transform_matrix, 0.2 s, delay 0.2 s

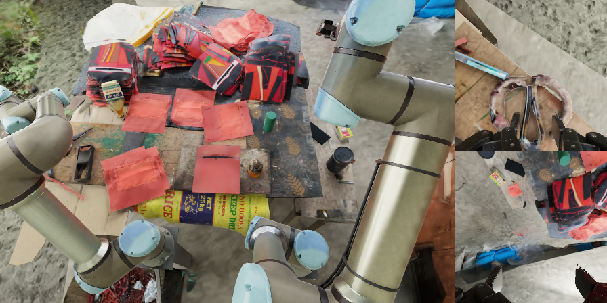R 423 -273 660, 72 -26 -64, 33 94 -1, 87. L 425 836 63, 0 0 -100, 75 66 0, 41. Camera -118 -14 1054, 48 3 -88, 6 -100 0
right matrix: -0.609 0.330 0.721 0.423 0.207 0.944 -0.257 -0.273 -0.765 -0.008 -0.643 0.660; gripper: 0.087
left matrix: -0.663 0.749 -0.002 0.425 0.749 0.663 -0.003 0.836 -0.001 -0.004 -1.000 0.063; gripper: 0.041

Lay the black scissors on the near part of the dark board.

right matrix: -0.609 0.332 0.721 0.424 0.207 0.943 -0.259 -0.273 -0.766 -0.008 -0.643 0.661; gripper: 0.088
left matrix: -0.679 0.734 -0.003 0.423 0.734 0.679 -0.003 0.835 0.000 -0.004 -1.000 0.038
